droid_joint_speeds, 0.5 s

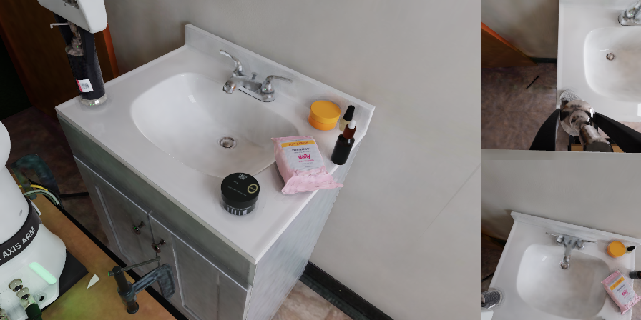R joints 8 -13 28 -148 8 136 77, 343 252 132, -3 0 -100, -4 -100 0, 63. Camera -24 -429 527, 59 37 -72, 59 -81 6

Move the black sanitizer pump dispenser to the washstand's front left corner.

[-0.01, 0.03, 0.01, -0.01, -0.03, 0.04, 0.01, 0.75]
